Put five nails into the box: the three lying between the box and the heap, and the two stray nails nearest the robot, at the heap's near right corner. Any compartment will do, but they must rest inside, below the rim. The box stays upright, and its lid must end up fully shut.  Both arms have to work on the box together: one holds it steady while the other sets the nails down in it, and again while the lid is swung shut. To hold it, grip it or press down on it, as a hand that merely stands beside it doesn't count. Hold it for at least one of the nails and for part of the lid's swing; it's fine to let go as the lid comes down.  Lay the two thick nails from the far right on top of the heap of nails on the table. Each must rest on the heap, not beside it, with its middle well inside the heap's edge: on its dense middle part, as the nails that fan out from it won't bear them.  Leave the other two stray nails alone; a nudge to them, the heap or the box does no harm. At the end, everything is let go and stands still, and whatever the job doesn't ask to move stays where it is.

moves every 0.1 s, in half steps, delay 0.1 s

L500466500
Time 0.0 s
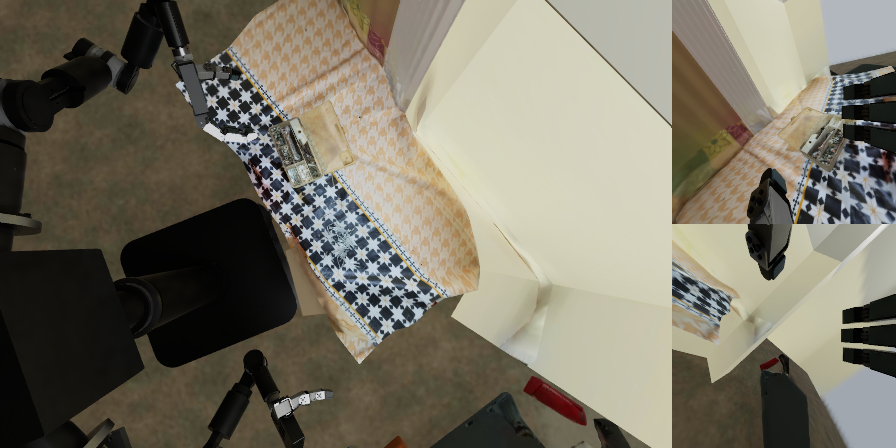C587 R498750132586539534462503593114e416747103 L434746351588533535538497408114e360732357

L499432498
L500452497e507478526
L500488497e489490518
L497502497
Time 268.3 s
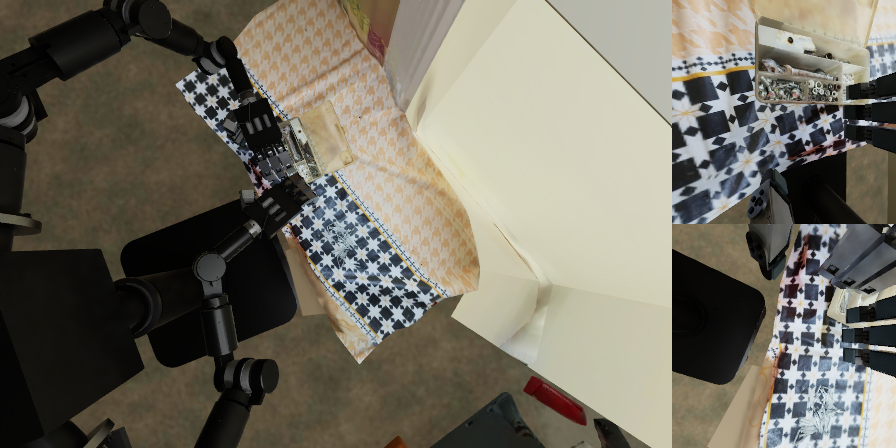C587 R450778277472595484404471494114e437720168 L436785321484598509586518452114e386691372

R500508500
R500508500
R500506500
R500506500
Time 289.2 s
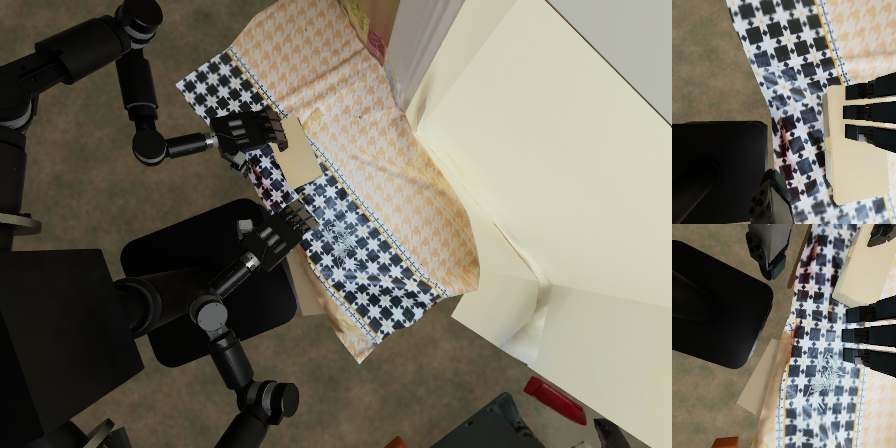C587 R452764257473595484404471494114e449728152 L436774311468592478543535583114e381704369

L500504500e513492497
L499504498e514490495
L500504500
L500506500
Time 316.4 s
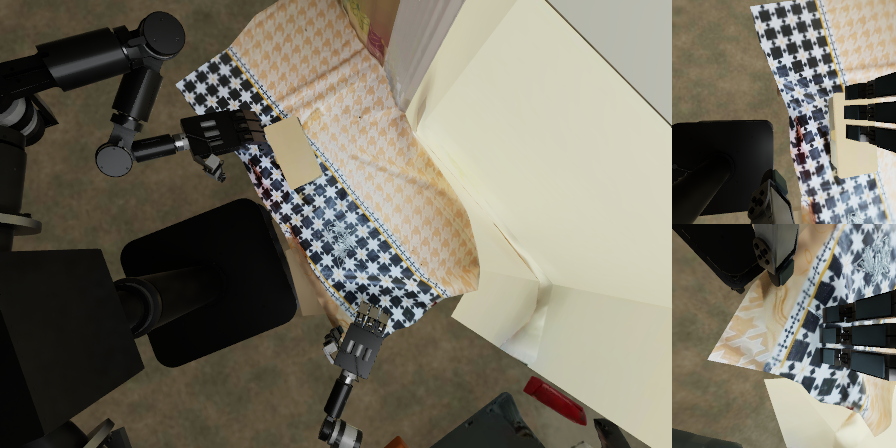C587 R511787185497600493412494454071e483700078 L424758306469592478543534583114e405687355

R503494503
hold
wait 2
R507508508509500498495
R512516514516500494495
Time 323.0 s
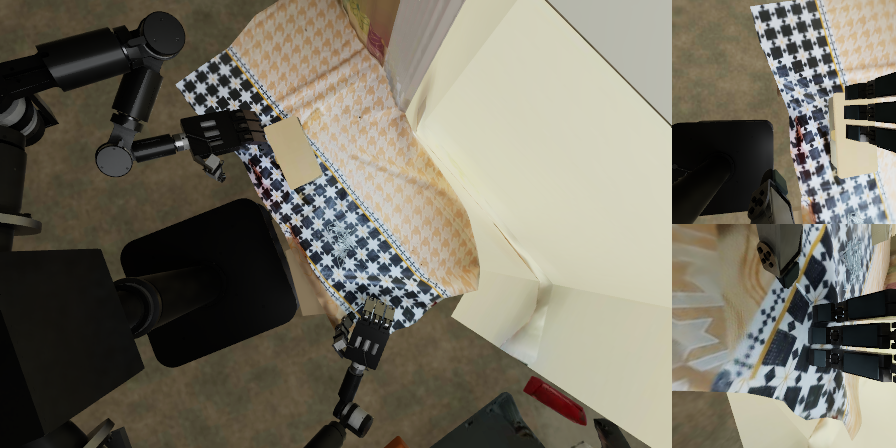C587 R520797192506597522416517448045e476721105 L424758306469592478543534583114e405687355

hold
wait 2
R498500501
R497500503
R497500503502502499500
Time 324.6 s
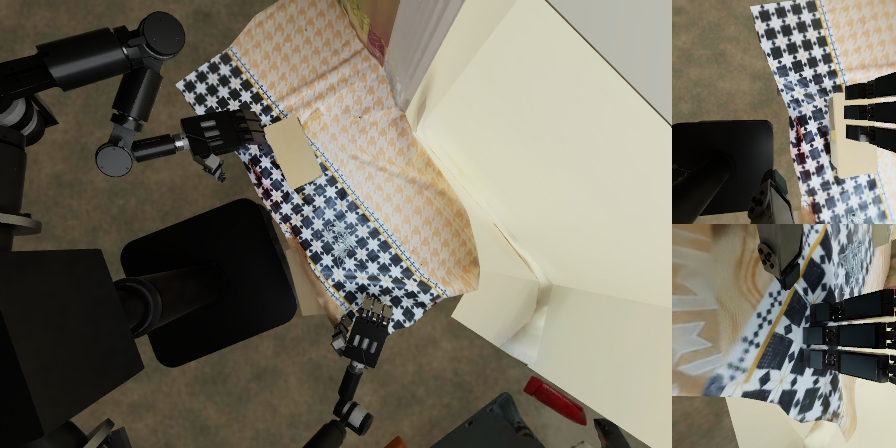C587 R519797193507597522417518447034e476721106 L424758306469592478543534583114e405687355

hold
R500494500
R500488500
R516472512
R531458526
R523470517
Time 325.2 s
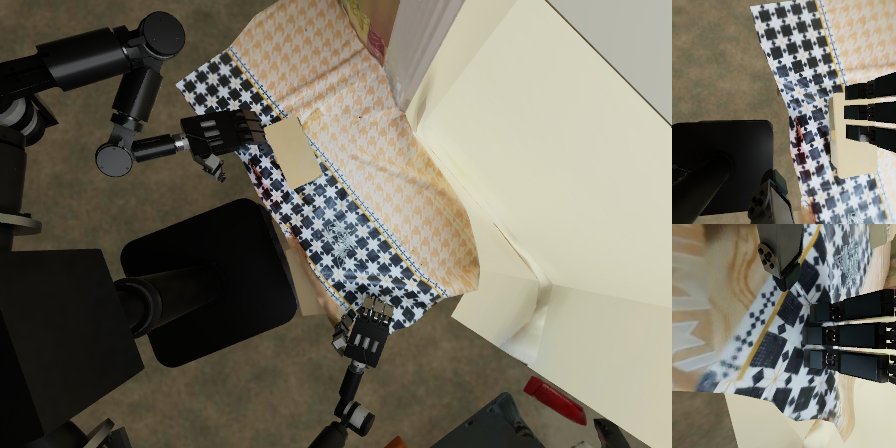C587 R520794195507597522417517447033e478719103 L424758306469592478543534583114e405687355

R508490503
hold
hold
hold
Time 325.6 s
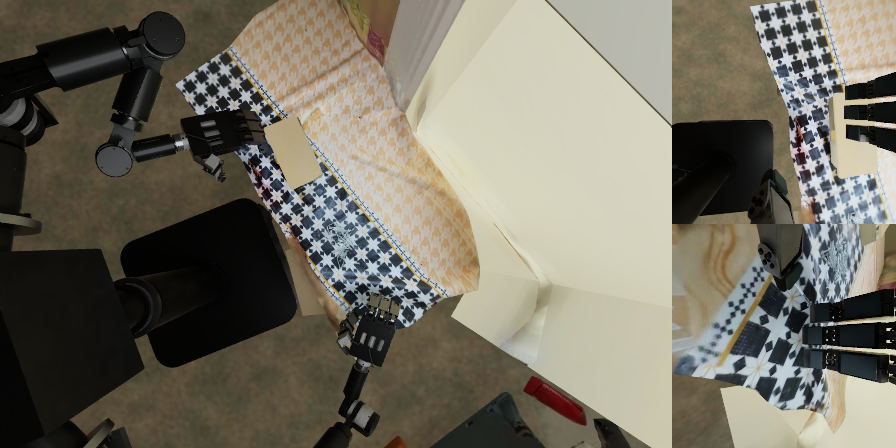C587 R523790197507597522417518448033e480717103 L424758306469592478543534583114e405687355

hold
R495498512
R491500524498500501500
R491500526
R491500526497500500500
R491498526496502501500
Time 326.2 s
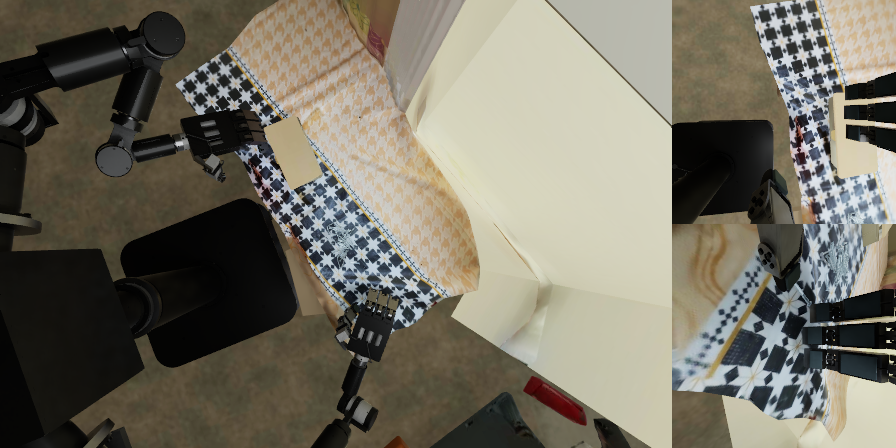C587 R521791201507598520417517447033e480717104 L424758306469592478543534583114e405687355

R490498525
R490500525
R493500522
R493500522498500501500
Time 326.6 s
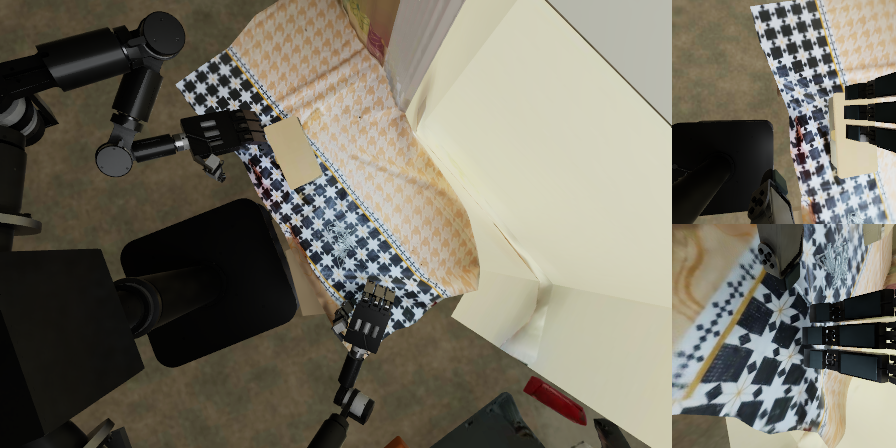C587 R519791206506598519416515448033e480717105 L424758306469592478543534583114e405687355

R491500526497500503500
R491498526
R491498526497502500500
R491500526
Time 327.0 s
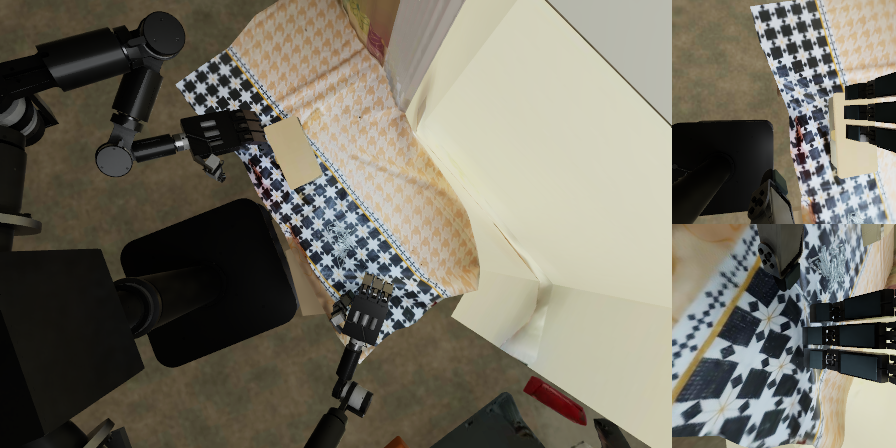C587 R517791211506598517416514448033e480717106 L424758306469592478543534583114e405687355

R490500525498500501500
R490498528
R493498522498500501500
R493500522497500503500
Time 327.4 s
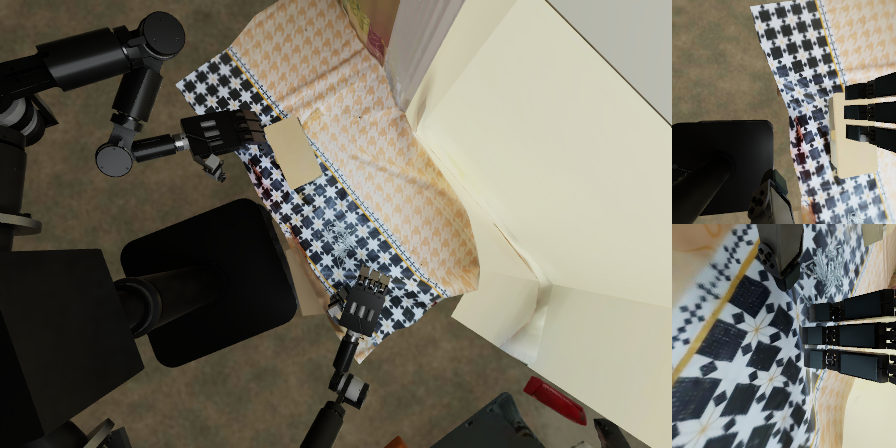C587 R515791217505599515416512448033e480718109 L424758306469592478543534583114e405687355

R491500526
R490498528497502500500
R488498526
R490500525498500501500
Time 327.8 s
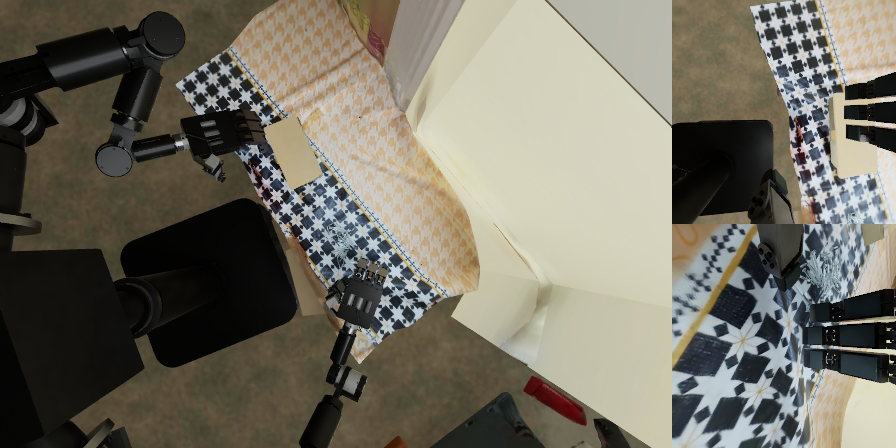C587 R513791222505599513415511448033e480718111 L424758306469592478543534583114e405687355

R491500526
R490498528498500501500
R491498524
R493500522498502501500
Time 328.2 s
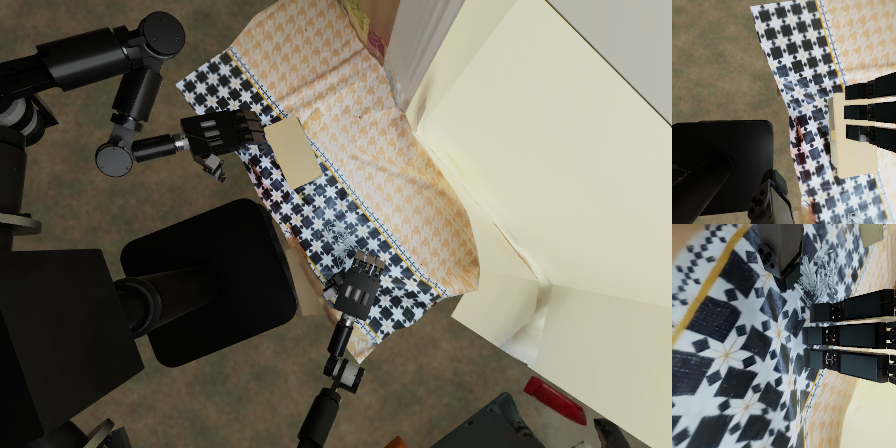C587 R511791227504599512415510448033e479719114 L424758306469592478543534583114e405687355

R491500526497502503500
R491498526
R488498526497500500500
R490500528
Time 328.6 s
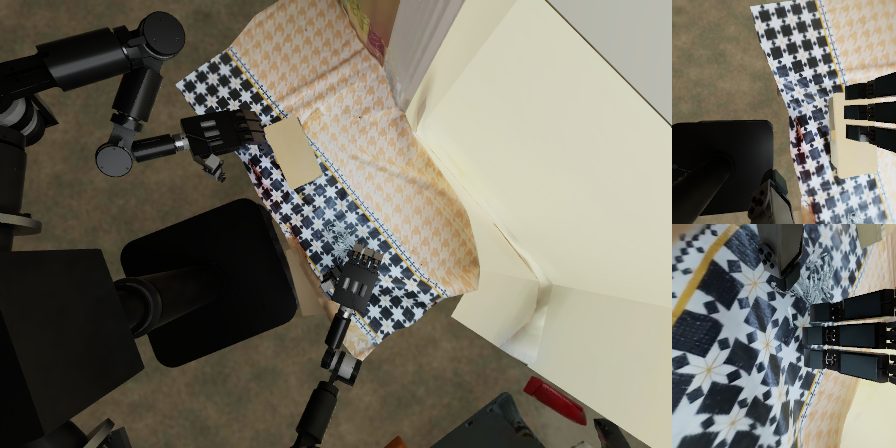C587 R510791233503599510414508449033e479719118 L424758306469592478543534583114e405687355

R490500528498500501500
R491498526
R492498521498502501500
R492498521
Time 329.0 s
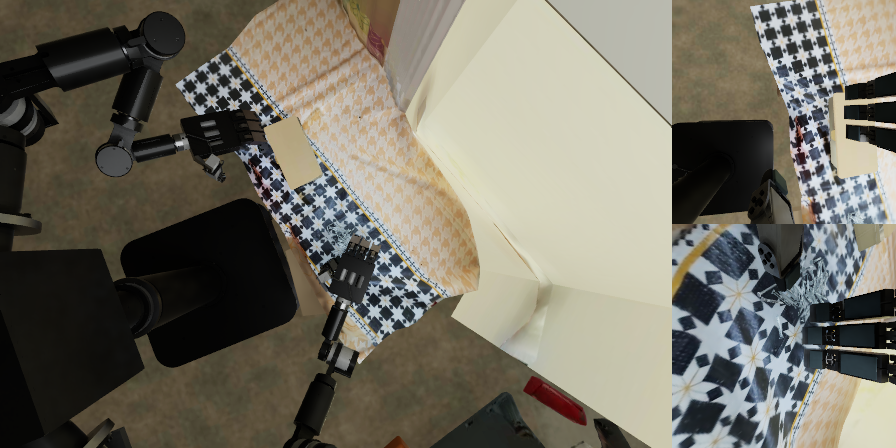C587 R508791238503600509414507449033e478720122 L424758306469592478543534583114e405687355

R493500519498500501500
R492498518
R495498515
R495500515498500501500
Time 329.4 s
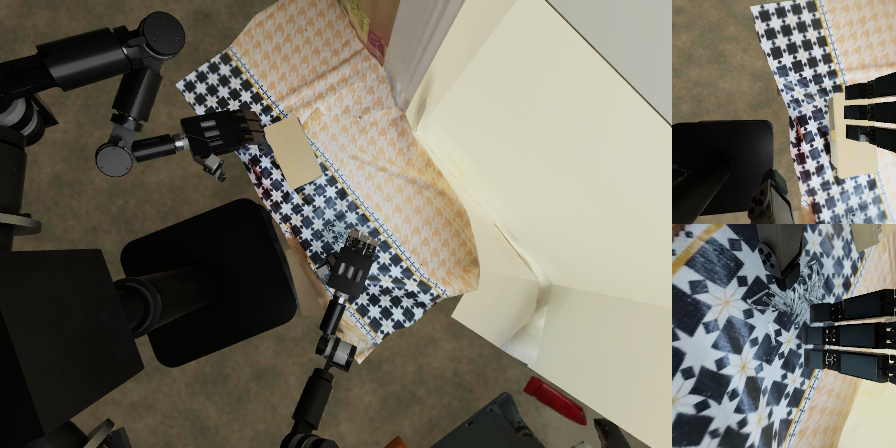C587 R506790242502600508414506449033e477720124 L424758306469592478543534583114e405687355

R495500515
R495500512
R495500510497502500500
R497500508
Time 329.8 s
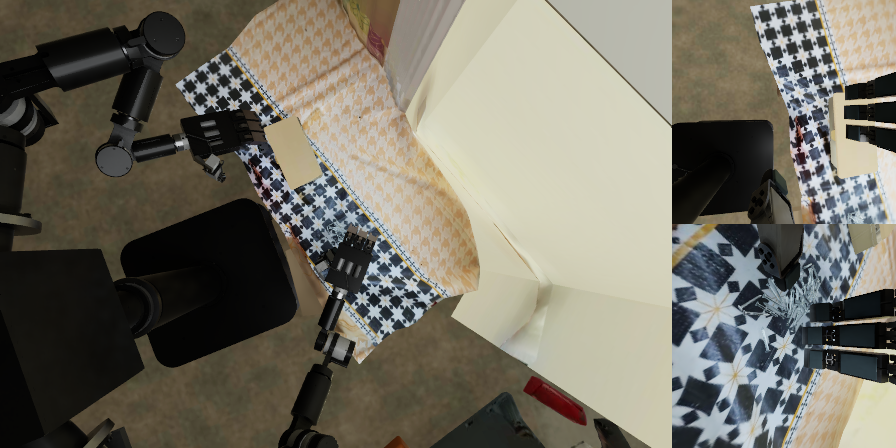C587 R506791245502600506414505450033e476720127 L424758306469592478543534583114e405687355

R497498508
R495498510
R497500508
R498500507
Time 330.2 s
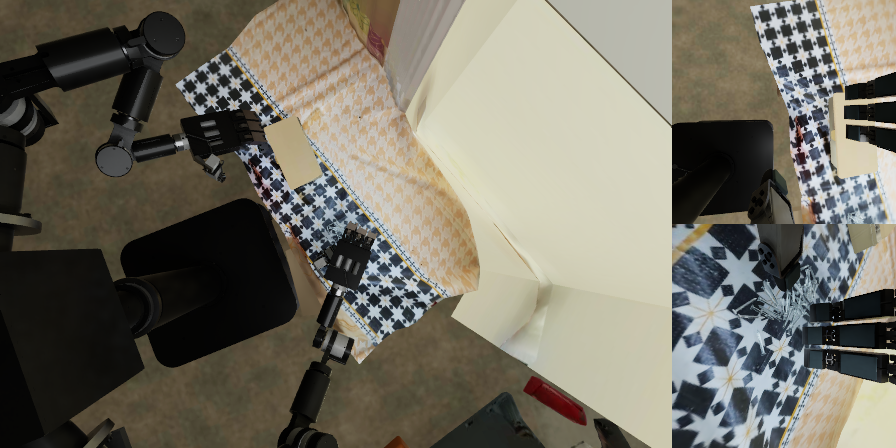C587 R505790247502600506414505450033e476720128 L424758306469592478543534583114e405687355

R500500506
R497500505
R497498505
R498498504
